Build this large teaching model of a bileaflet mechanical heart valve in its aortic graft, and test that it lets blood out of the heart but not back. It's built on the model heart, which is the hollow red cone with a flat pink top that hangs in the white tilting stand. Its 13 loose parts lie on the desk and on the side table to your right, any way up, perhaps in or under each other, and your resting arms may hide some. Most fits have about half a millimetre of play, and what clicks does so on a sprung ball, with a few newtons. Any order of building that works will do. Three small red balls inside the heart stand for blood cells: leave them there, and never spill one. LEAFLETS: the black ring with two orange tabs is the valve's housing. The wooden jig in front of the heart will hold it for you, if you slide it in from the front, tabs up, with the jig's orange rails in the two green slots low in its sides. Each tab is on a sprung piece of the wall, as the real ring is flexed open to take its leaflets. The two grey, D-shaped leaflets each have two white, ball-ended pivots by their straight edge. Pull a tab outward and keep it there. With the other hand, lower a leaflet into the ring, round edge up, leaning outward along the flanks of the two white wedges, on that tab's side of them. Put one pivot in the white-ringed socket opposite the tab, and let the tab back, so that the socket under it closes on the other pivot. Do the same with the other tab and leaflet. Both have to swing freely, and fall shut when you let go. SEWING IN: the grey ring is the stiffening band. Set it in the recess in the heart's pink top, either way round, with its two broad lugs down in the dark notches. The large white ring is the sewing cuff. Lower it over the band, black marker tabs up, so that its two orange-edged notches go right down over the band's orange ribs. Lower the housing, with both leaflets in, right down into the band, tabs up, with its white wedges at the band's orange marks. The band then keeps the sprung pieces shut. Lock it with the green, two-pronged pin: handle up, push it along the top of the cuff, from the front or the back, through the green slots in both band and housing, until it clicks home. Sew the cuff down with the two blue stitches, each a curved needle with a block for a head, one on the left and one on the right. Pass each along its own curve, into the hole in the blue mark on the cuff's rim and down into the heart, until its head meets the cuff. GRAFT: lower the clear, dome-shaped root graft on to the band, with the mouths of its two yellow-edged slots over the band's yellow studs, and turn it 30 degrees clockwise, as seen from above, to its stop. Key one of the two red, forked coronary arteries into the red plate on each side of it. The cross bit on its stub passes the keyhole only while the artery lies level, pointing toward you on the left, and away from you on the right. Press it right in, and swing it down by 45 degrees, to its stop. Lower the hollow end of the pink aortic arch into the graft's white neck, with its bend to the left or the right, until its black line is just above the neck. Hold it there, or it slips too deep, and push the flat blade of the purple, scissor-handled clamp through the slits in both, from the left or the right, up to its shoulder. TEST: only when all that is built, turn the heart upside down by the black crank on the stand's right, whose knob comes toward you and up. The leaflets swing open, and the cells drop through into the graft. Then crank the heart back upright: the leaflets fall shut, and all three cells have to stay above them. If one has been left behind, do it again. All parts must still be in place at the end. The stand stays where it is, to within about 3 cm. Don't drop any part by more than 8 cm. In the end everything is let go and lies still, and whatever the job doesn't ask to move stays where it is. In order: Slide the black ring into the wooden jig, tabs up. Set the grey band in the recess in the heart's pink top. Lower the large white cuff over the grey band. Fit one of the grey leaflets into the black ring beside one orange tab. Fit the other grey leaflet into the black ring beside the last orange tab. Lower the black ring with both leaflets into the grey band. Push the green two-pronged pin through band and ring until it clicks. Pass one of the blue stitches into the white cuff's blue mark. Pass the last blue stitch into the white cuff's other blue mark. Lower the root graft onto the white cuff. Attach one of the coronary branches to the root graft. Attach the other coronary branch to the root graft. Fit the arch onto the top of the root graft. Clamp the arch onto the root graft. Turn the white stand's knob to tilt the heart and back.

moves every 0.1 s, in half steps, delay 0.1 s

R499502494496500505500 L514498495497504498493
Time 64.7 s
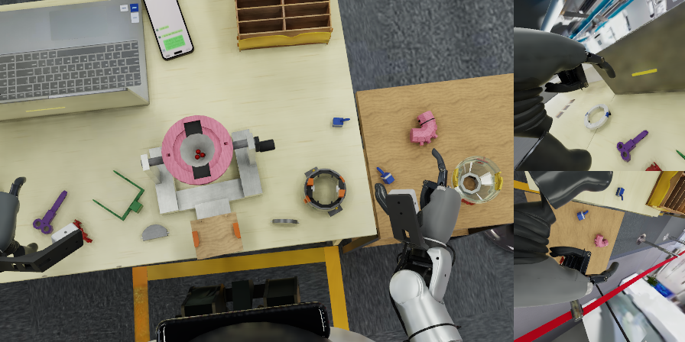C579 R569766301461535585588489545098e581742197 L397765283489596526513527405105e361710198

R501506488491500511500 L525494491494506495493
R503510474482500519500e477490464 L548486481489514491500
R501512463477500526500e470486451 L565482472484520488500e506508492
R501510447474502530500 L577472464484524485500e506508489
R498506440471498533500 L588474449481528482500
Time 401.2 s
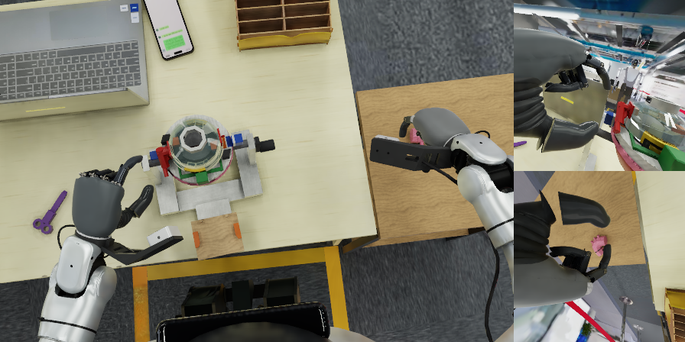C579 R573783317470595496519510598034e611729237 L451753297543553573516575436052e416741199

R616550469497512472500
R618544466498510470500
R618540463497510472500
R618536460497508472500
R617532457498506470500
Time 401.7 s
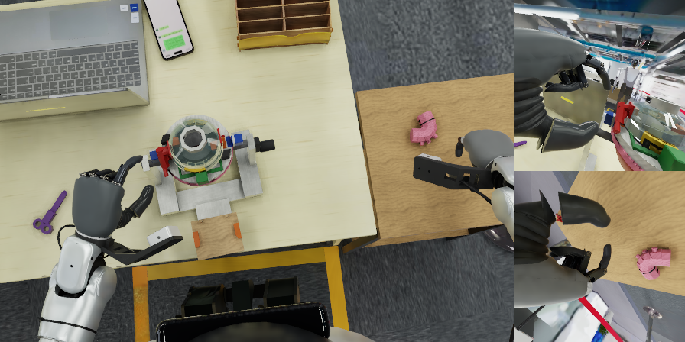C579 R603794310494600497530505595034e618724231 L451753297543553573516575436052e416741199

R617526455496504469500
R617522452496504469500
R605516453498502470500
R594514454497502472500
R575508462496500476500
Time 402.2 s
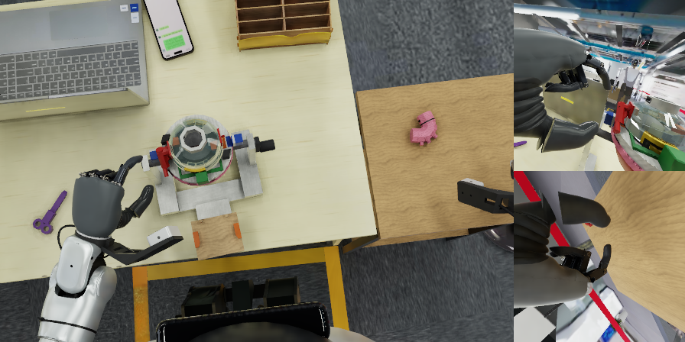C579 R631799299520598495534498594034e623719227 L451753297543553573516575436052e416741199

R563506468496500482500
R543502478497500488500
R529502482497500490500
R515500491
R508502493
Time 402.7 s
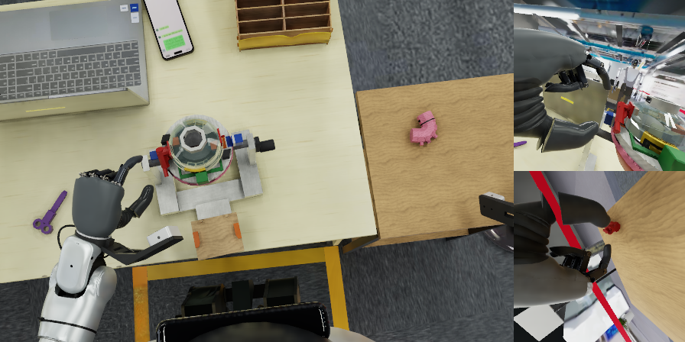C579 R643800294532594493534495594034e624717226 L451753297543553573516575436052e416741199

R502502497
hold
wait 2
R505510497500498500496
R509522495
R510526497500500503500
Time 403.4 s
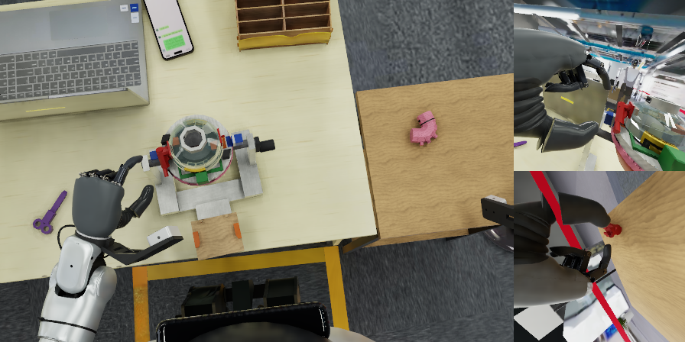C579 R644802293533594493533495594033e624717226 L451753297543553573516575436052e416741199

R507524501
R506518502
R503516502
R503512502500500500494
R502512501499500502494
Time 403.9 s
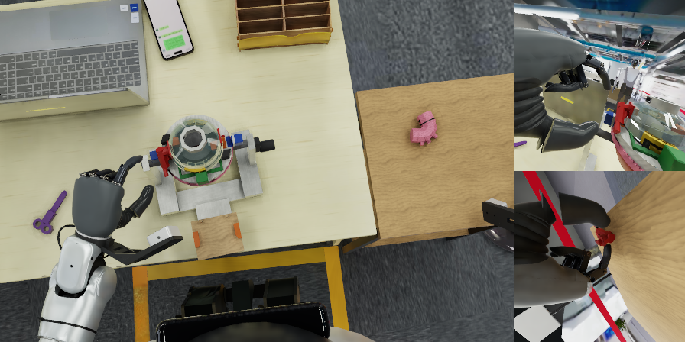C579 R646807292532595493533496594031e621721228 L451753297543553573516575436052e416741199

R500506503
hold
R500500500
R500500500
hold
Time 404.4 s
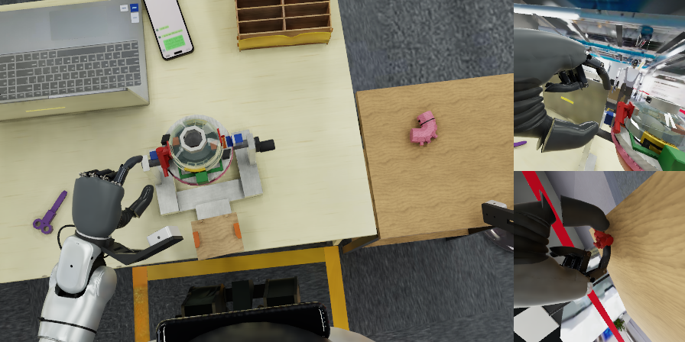C579 R646808292532595493533496594027e620722229 L451753297543553573516575436052e416741199

hold
R500500503
R501500506
R501500506
R502500504
R500500503
hold
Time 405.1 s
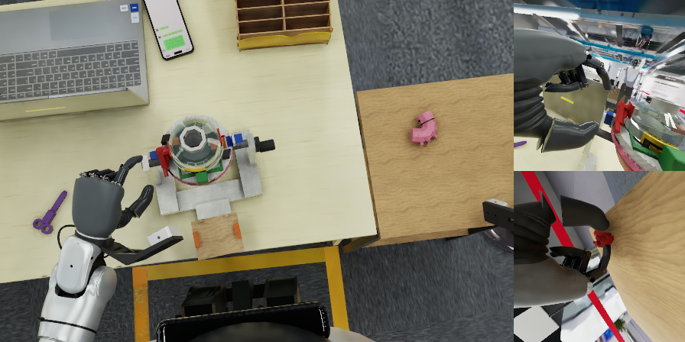C579 R647808292531595493533496594027e620722229 L451753297543553573516575436052e416741199

hold
hold
R498500499498498499474
R498500499498500499474
R500500500500500500491
R502500501500500500491
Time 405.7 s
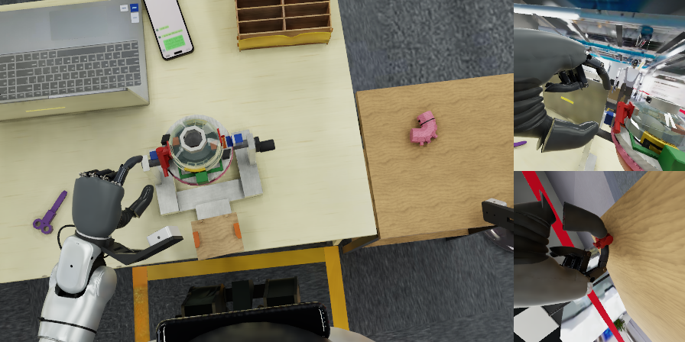C579 R646808292532595493533496594011e620722229 L451753297543553573516575436052e416741199

R503500500500500500491
hold
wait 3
R498490499
R497480500
R490474510
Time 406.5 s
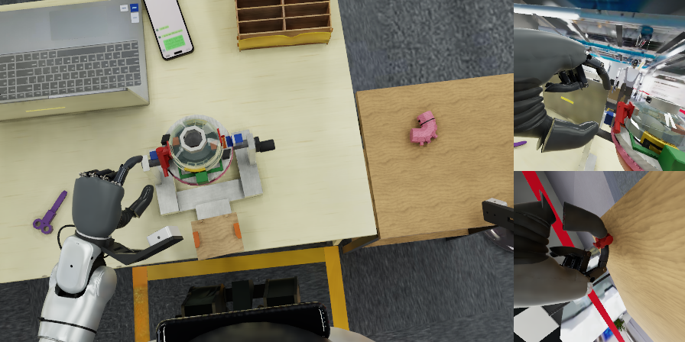C579 R646807292531595493533496594011e620721229 L451753297543553573516575436052e416741199

R482472516
R471470523
R467470525
R471474523
R478480518
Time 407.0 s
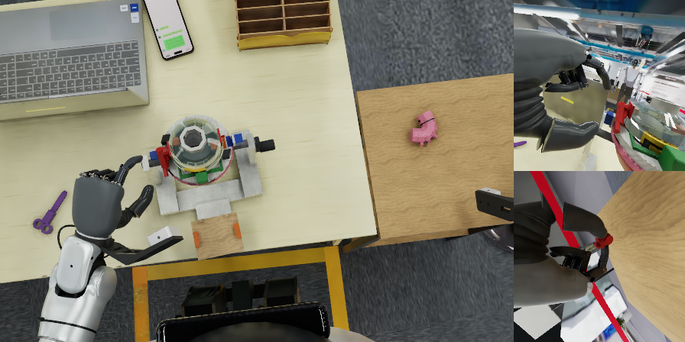C579 R640800297532595492533497594011e623718228 L451753297543553573516575436052e416741199

R490488510
R496494505
R500496503
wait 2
L503488502499500494500e496500502
L514456508500500480500e489500507
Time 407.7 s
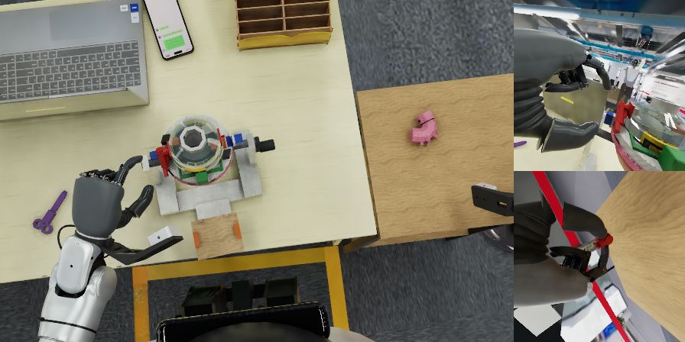C579 R638798299531595493532497595011e624717228 L451752297543553573517575436052e416741199

L527418511500500464500e480500512
L538394507496502453500e471498518
L550392491488510447500e466496521
L560406476476518446500e461496523
L565428459469524453500e461494523
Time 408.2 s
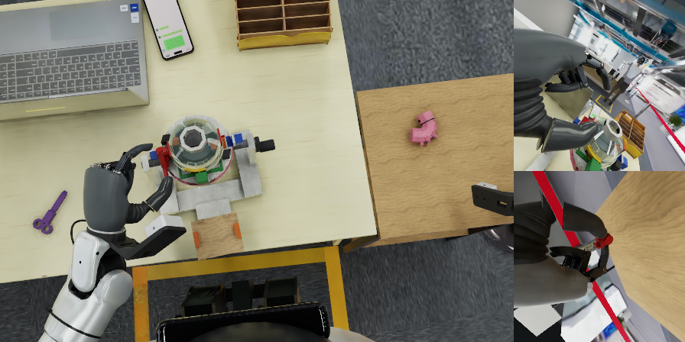C579 R638798299531595493533496595011e624717228 L462731297565537566542556428052e411741202

L562450450466528463500e464494520
L550470453469526475500e472494516
L530484468480516487500e481496511
L510494487492506497500e491498505
hold
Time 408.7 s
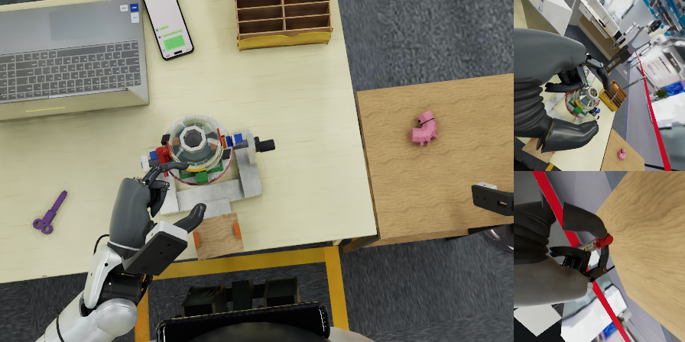C579 R638798299531595493533496595011e624717228 L475721286584531543537524410052e405740205

hold
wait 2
R483496499503498505491
R464492500506496512491
R434488497508492522491 Le522504479
R411482494512490530491 Le527506475
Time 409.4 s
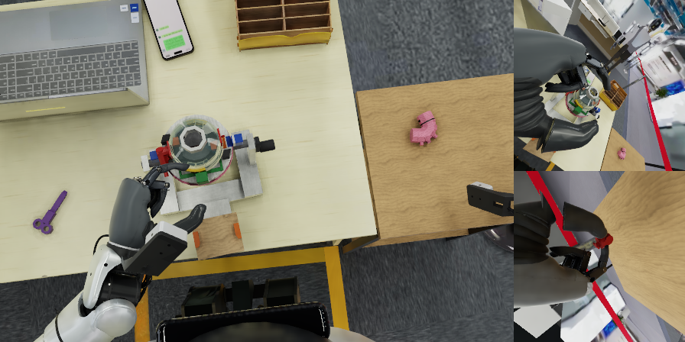C579 R632796299525597497531495595011e625716226 L474721287584532543537524410052e404739205

R393478487513490535491 L507500495
R387476482510492539491
R384474480508496542491
R383472477507498543491 Le522504482
R383468474504502547491 L500500500502500501495e523504480
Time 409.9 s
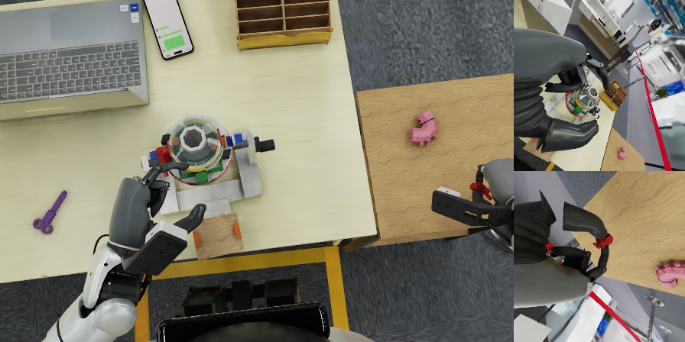C579 R604789297490599508528495596011e626715219 L475721286584532543537524410052e407740203

R384466473503504548491 L504502495498500499495
R386462474502506550491
R386460474498510552491
R388456478495512555491
R388452481494514556491
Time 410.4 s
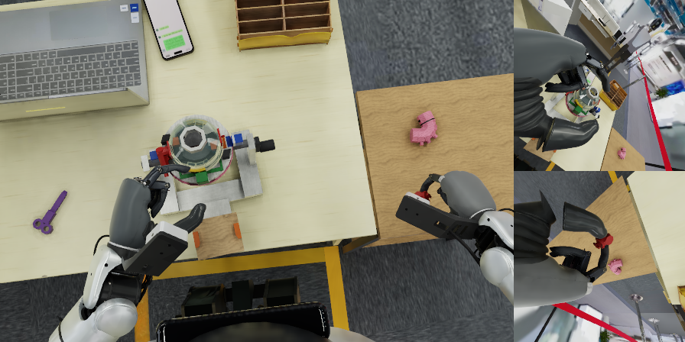C579 R574779291448585511533509594011e621720211 L475721286584532543537523410048e409740201

R391448486493516558491e448548462
R393448490492516559491e440552466
R396446497490516561491
R398444501489514563491 Le512502491
R398440507489512563491 L500500500500500500495e512502491
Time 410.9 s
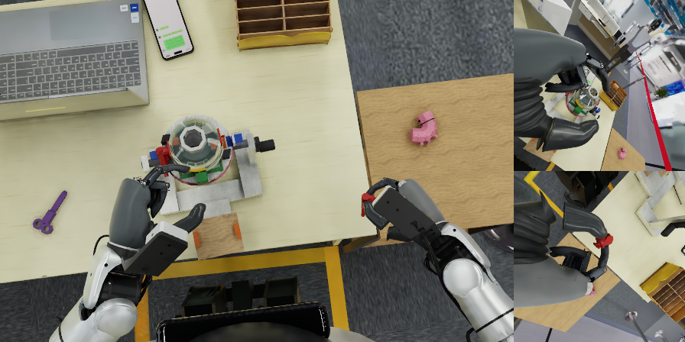C579 R547765288413547515534535587011e608731204 L475721286584532543537524410048e410740200

R397438508487510561491 L503500500501500498495
R397434511487506561491
R399432512489504563491
R400430511489502563491
R400428511487500561491
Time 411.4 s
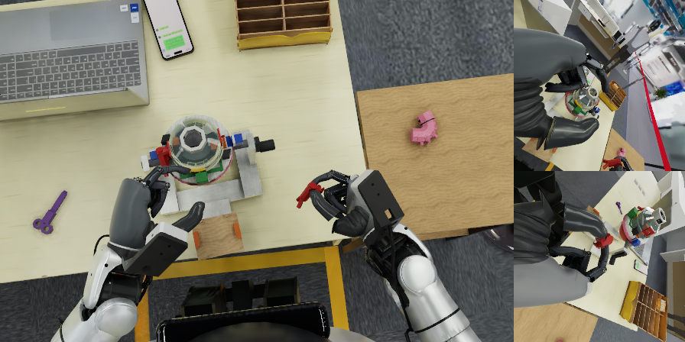C579 R521749291402495519512559580011e587742203 L475721286585531543537524410043e411741200

R403426510487498561491
R405426507489496563491
R412432505486498563491
R418436504483498560491
R433452501480500555491
